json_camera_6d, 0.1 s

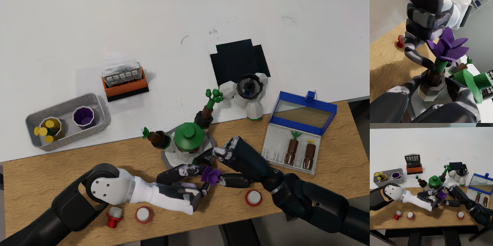R 41 98 917, -95 15 28, -27 -85 -46, 38, tips 1 91 169, 0 146 180, -12 94 122, -29 102 125, -46 105 121. L 46 104 882, 75 -66 6, 62 73 30, 14, tips -2 110 156, -2 152 161, 11 110 106, 31 106 108, 49 108 108. Camera 1005, 0 -35 -94
{"right": {"position": [0.041, 0.098, 0.917], "rotation": [-0.171, 0.509, -0.844, -0.269, -0.848, -0.457], "gripper": 0.038, "thumb": [0.001, 0.091, 0.169], "index": [0.000, 0.146, 0.180], "middle": [-0.012, 0.094, 0.122], "ring": [-0.029, 0.102, 0.125], "little": [-0.046, 0.105, 0.121]}, "left": {"position": [0.046, 0.104, 0.882], "rotation": [0.238, 0.186, -0.953, 0.615, 0.730, 0.297], "gripper": 0.014, "thumb": [-0.002, 0.110, 0.156], "index": [-0.002, 0.152, 0.161], "middle": [0.011, 0.110, 0.106], "ring": [0.031, 0.106, 0.108], "little": [0.049, 0.108, 0.108]}}

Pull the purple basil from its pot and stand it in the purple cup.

{"right": {"position": [0.041, 0.098, 0.921], "rotation": [-0.174, 0.507, -0.844, -0.267, -0.849, -0.455], "gripper": 0.000, "thumb": [0.001, 0.090, 0.169], "index": [0.000, 0.147, 0.180], "middle": [-0.012, 0.094, 0.122], "ring": [-0.029, 0.102, 0.125], "little": [-0.046, 0.105, 0.121]}, "left": {"position": [0.047, 0.106, 0.876], "rotation": [0.236, 0.185, -0.954, 0.616, 0.731, 0.294], "gripper": 0.000, "thumb": [-0.002, 0.110, 0.156], "index": [-0.002, 0.152, 0.161], "middle": [0.011, 0.110, 0.106], "ring": [0.031, 0.106, 0.108], "little": [0.049, 0.108, 0.108]}}
